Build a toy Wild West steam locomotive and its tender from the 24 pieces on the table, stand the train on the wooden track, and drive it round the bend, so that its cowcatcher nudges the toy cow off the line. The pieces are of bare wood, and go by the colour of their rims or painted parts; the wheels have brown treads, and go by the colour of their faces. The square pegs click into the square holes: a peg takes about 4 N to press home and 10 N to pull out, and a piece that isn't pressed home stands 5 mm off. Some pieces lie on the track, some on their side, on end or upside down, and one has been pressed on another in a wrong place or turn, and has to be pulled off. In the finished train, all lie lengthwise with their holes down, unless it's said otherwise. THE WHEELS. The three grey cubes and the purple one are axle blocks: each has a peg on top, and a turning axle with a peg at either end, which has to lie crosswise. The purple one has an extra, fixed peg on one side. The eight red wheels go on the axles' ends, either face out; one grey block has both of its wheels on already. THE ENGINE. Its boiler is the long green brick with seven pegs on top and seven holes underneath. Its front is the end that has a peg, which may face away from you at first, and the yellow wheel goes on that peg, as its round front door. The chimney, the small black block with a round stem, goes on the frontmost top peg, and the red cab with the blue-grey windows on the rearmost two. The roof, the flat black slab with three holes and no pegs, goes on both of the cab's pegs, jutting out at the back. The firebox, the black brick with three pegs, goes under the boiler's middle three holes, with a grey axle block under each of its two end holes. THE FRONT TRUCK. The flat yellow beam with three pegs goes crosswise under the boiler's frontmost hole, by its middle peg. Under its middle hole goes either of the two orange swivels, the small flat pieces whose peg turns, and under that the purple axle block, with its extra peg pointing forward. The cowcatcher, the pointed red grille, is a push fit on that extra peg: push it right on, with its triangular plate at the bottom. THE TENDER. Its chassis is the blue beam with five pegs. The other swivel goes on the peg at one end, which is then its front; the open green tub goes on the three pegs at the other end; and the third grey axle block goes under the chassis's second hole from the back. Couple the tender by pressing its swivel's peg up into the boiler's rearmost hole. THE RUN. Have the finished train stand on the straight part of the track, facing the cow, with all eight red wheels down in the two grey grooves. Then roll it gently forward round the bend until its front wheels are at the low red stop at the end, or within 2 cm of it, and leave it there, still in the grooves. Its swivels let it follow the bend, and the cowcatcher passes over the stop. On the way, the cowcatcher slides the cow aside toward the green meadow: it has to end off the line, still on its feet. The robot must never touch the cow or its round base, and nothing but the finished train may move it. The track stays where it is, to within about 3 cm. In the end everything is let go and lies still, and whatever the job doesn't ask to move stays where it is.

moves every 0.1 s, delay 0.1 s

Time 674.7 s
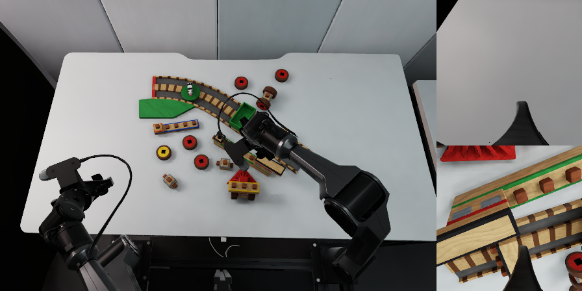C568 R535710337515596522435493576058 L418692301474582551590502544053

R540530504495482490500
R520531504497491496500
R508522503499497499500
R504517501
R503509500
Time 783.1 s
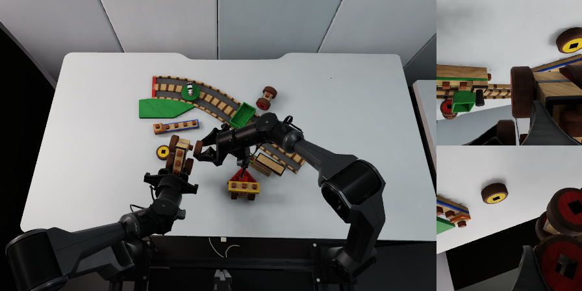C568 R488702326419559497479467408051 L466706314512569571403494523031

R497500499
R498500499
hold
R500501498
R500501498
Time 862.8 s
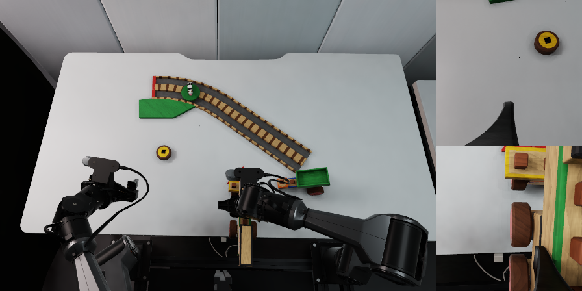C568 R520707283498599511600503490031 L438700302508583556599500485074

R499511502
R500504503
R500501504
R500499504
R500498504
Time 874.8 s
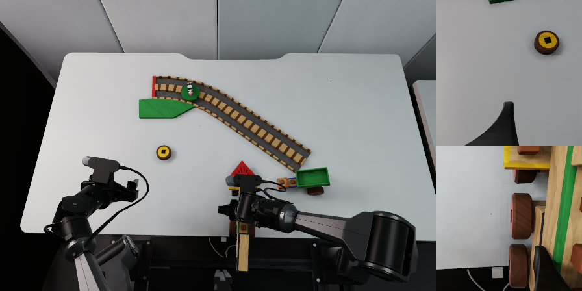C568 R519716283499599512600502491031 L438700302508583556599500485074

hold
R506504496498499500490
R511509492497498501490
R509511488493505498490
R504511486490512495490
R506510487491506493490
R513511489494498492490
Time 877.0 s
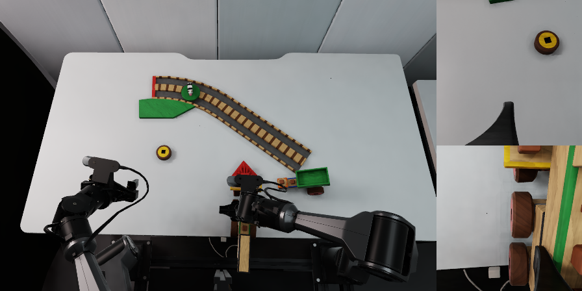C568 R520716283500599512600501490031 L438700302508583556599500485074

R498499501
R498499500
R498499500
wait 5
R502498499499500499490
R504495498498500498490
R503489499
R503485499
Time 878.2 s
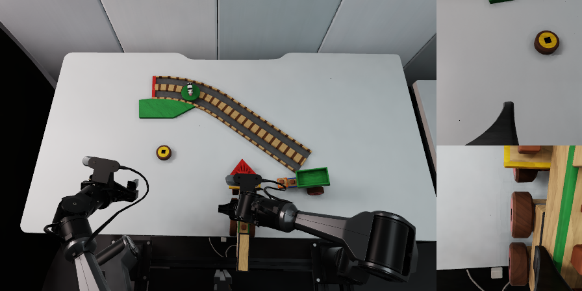C568 R520714283500599512600501491031 L438700302508583556599500485074

R503484500499500500490
R504485501
R513490500
R522494499
R528498498
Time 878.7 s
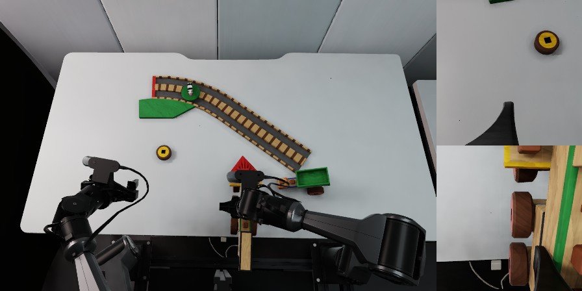C568 R521708284498599513600503492031 L438700302508583556599500485074

R530502497
R521503497
R511503497
R505502498
R504502498
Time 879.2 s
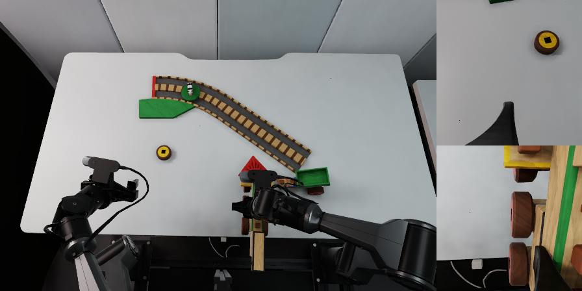C568 R528708284499599512600502491031 L438700302508583556599500485074

R504502498
R503503498
R503502498
R502502498
hold
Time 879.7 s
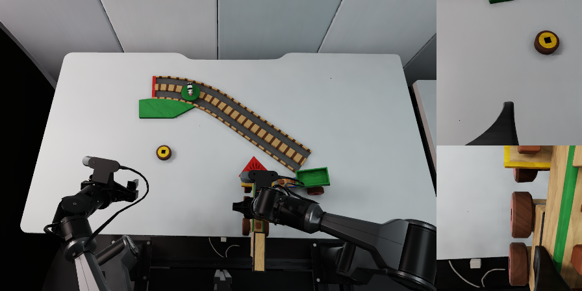C568 R529708283500599512600501491031 L438700302508583556599500485074

hold
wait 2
R502496500 L501499501499497497493
R504492499499499498490 L502499502497494493493
R500483502499495499490 L503499507493487486500
R495474506499492501490 L504499513490483480500
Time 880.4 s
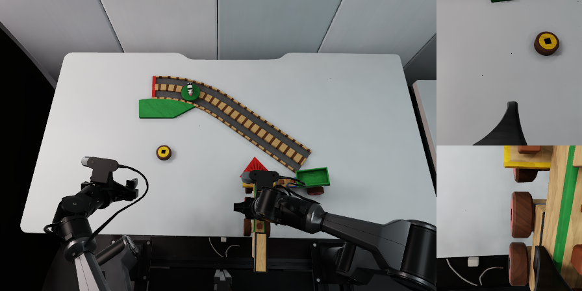C568 R530707283501599510600500493031 L439699303510583554599494491068

R488479513499479502490 L505500519487477475500
R485487517499468502490 L506501523484472472500
R485496519499460501490 L506504525482469471500
R486501520500458500490 L505506527481468472500
R485503522501458501490 L505508529479467473500
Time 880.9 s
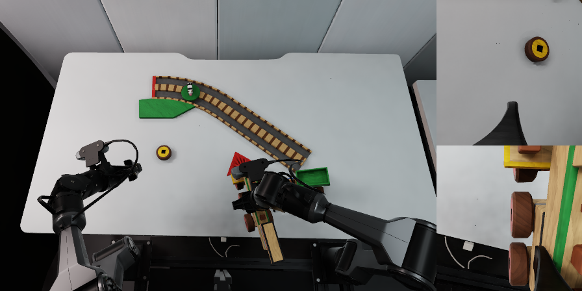C568 R527702290496600507594502533031 L441699313526588539585460534068

R484503524502457502490 L505511529478467474500
R485503526503457502490 L506514530477466477500
R486503527504457502490 L507517529476466478500
R487503529505458502490 L508521529475465481500
R487502530506458502490 L508523529475465482500
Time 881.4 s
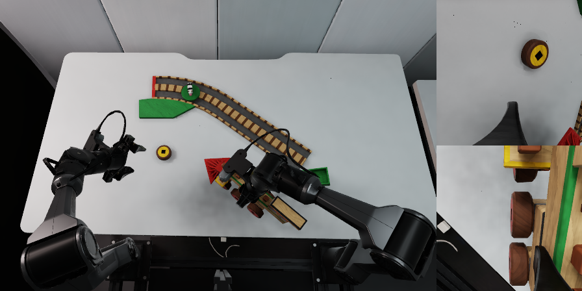C568 R524704300492600505559501581031 L443706327541588524541459581068

R489502531507458502490 L508527528474465485500
R489502532508458503490 L509530528473465486500
R491503533509458502490 L510534527473464488500
R492503534510458502490 L511537526473463490500
R494502533510461501490 L511534518480473493500
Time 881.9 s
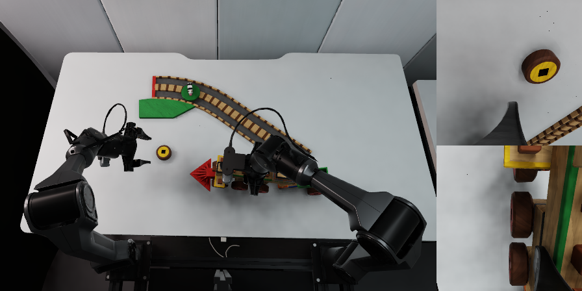C568 R523706313488599506503494600031 L445720338549587512488493599068

R495502531510465501490 L510529512487484496500
R495501524507475501490 L508520506495494499500
R494500518505484502490 L506512504498498499500
R493498511503493502490 L503506503
R493497507502498503490 L502503502
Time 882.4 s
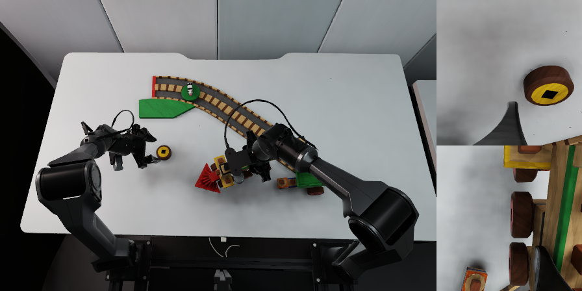C568 R524707320487599508468488594031 L447729340549587509474505597068

R493497506502500503490 L502502502
R493498505502500503490 L502502502
R493498505502500503490 L502501502
R493498505502501503490 L501501502
R494498504 L501501502
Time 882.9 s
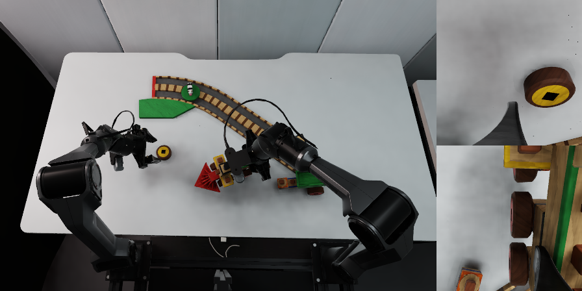C568 R524707321485598510468486594031 L447729340549587508475505597068

R496498503 L501500502
R498499501
hold
hold
hold
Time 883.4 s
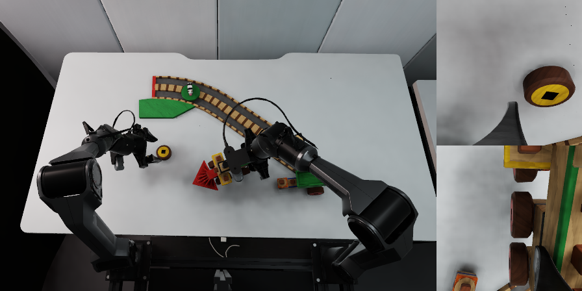C568 R523706322484598511468485594031 L448729340549586509475505597068

hold
L502504503501500501500
L504507505
L507512505
L508515504
L509516502
L508516500
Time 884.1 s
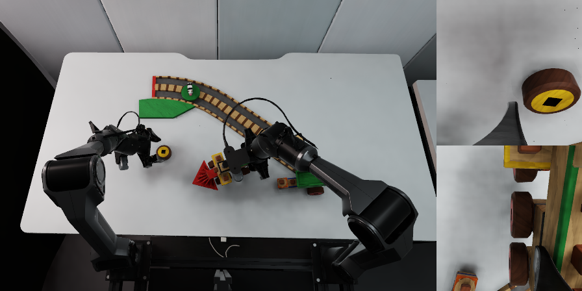C568 R523706322484598511468485594031 L451734342549587509475504597068

L506513498
L505510496
L504507494
L503506494497500499500
L502505494497500499468
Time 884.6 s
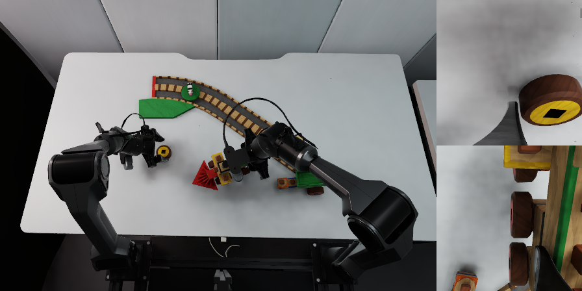C568 R523706322484598511468485594031 L452737343549587511475502597068

L501503494498500499468
L501502495498500500482
L501502495498500500486
L501501495498500500486
L501501495499501500486
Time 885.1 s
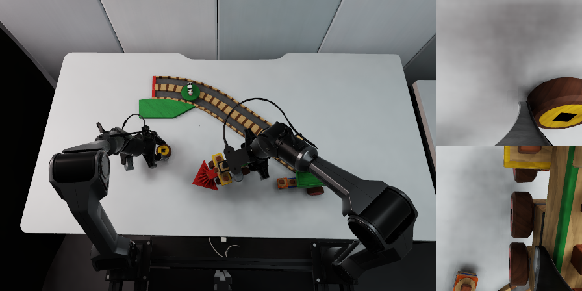C568 R523706322484598511468485594031 L452738343549587510475503597051

L501501495
L501501496
L500501496
L500501496
L501501496
L501501497
L500501498
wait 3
L501497498499500500490
L501493497498500499490
L498484499500502502490
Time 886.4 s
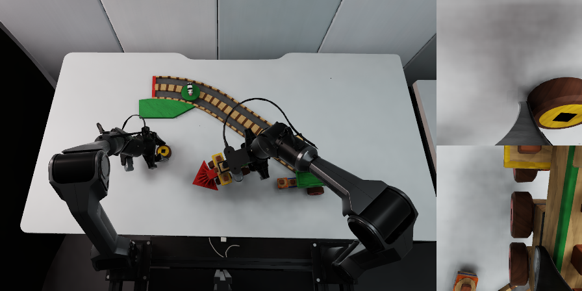C568 R523707322484598511468485594031 L453738341549587508475505597051

L495475503503503505490
L483481505511512516490
L473491505517522525490
L469495508521529531490
L468494515524531532490
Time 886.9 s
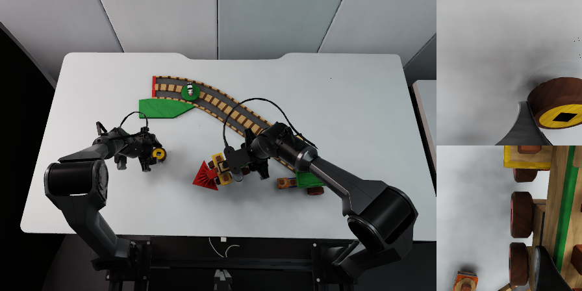C568 R523707322484598511468485594031 L449734338535593507493495600051

L475487522526533530490
L481483525527535528490
L491477528528537526490
L499473529529538523490
L510470529529539520490
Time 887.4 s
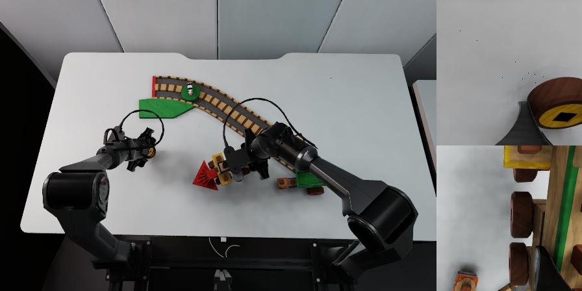C568 R523707322484598511468485594031 L444730341505595530553472580051

L518467528529540518490
L528465523529541516490
L536464519529542513490
L545463511528543510490
L551463505528544508490
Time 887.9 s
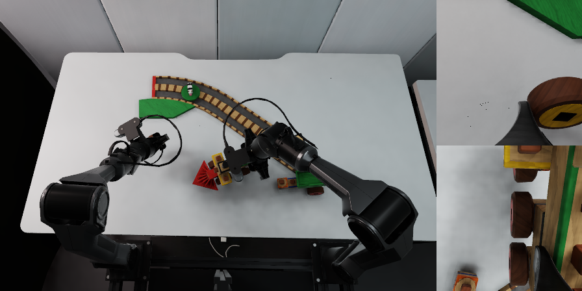C568 R523707322484598511468485594031 L455722342512583555592470526051

R501501499499499499490 L557463495527545506490
R502501497 L561464487526545504490
R505501499497496497490 L563465476524546501490
R507501500495494495490 L564467467523547499490
R507500503495493495490 L561469456521546496490
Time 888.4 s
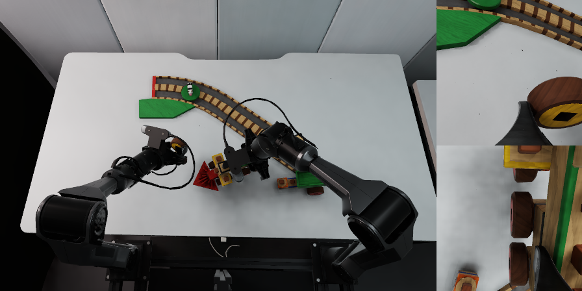C568 R523706322485598509467486593031 L475715331541569559590477463051

R507500505496494496490 L558471448519545494490
R505501504497496497490 L548473448515540493490
R503502502498498498490 L540476450512535493490
R502502500498499498490 L532479468509524493490
R501502499 L527483485507515494490
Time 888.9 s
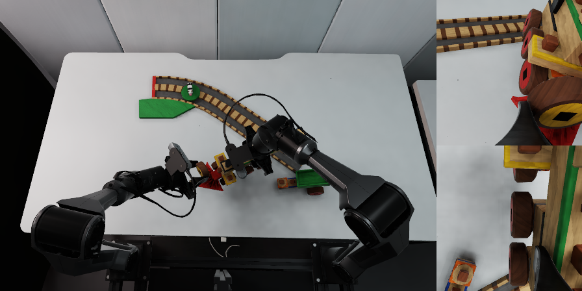C568 R525706323487599506462490592031 L492709305575557534551484415051

R501502499 L520485499505507495490
R501502499 L515488505504503496490
R501502499 L510488509503501496490
L507488511503499496490
L506488511503499496490
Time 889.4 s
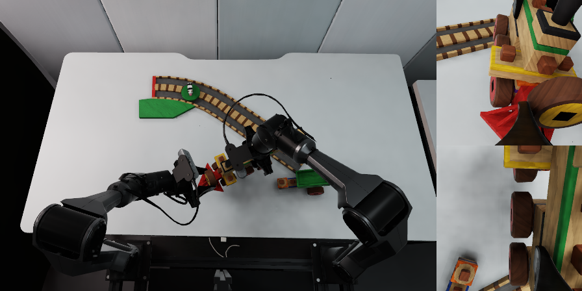C568 R525706323489599504462492592031 L496708302577556530544485412051

L506488511503499496490
L505488511503499496490
L505488511503499496490
L504490509502499497490
L503493505501499497490
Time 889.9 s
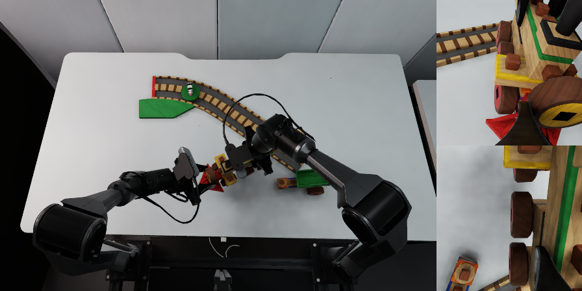C568 R525706323489599504461492592031 L497707304578554531545487411051

L502496502
L502498500
hold
hold
hold
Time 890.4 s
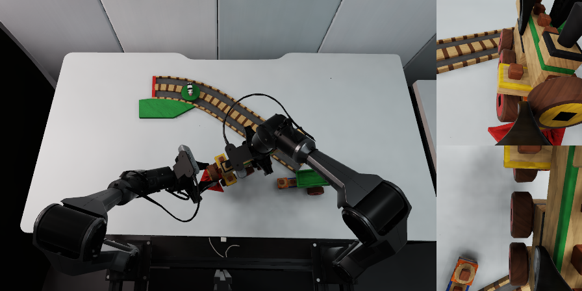C568 R525706323489599504461492592031 L497706305579553532545486412051

hold
L502500500501501500490
L503500500501502499490
L503500501
L502500502
L501500502
L501500502
hold
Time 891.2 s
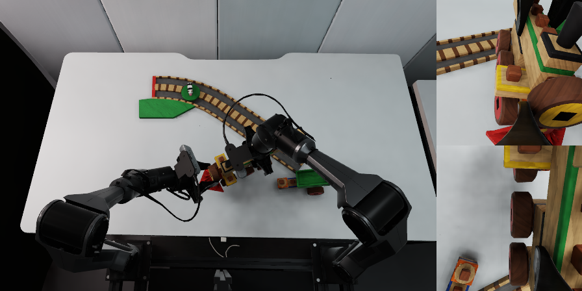C568 R525706323489599504461492592031 L498706305580552531543485411051

L501500501
L502500501
hold
hold
L501500501
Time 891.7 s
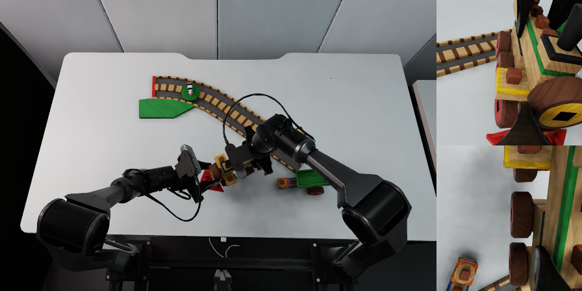C568 R525706323489599504461492592031 L499706305580551531543486411051

L502501501
L502500502
L502500502
hold
hold
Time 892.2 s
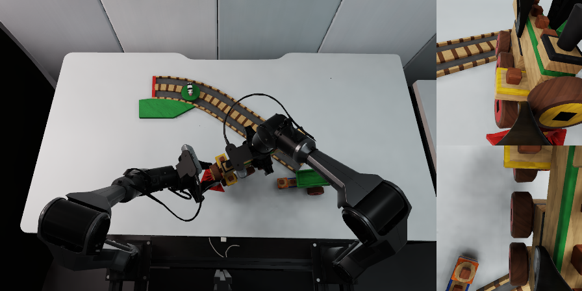C568 R525706323489599504461492592031 L499706305580551531543486411051

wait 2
L499500501
L497500501
L497500501
L498500501
L498501501
L498501502
L499502499
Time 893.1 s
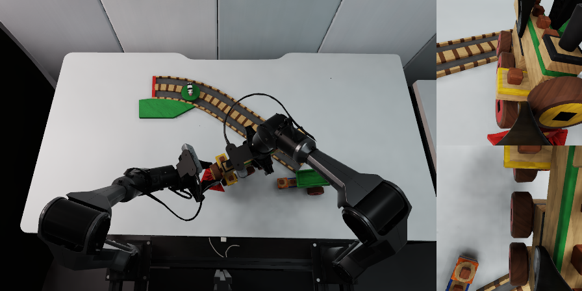C568 R525706323489599504461492592031 L499706306580551531543486411051

L500503497
L501501496
L501500495
L500499497
L499498499
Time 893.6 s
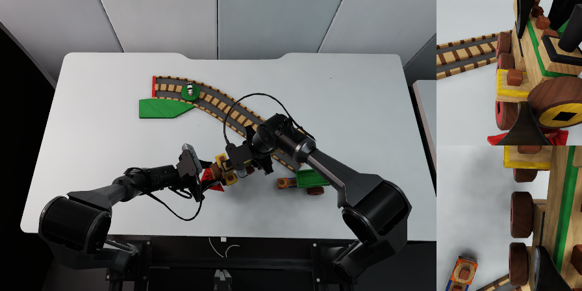C568 R525706323489599504461492592031 L499706306580551531543487411051

L498497500
L497497501
L498499501
L498501501
L500501498
